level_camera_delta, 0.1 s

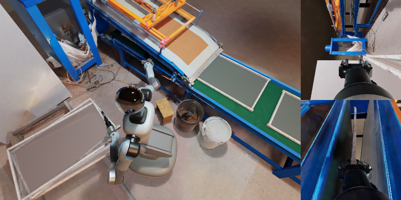R 23 1377 1558, 18 11 98, 1 -99 11, 28. L -478 1404 706, -52 0 85, 0 100 0, 51. Camera 1947, 0 85 52, 100 0 0

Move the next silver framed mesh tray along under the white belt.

R502520502489504503472 L500500500500500500501
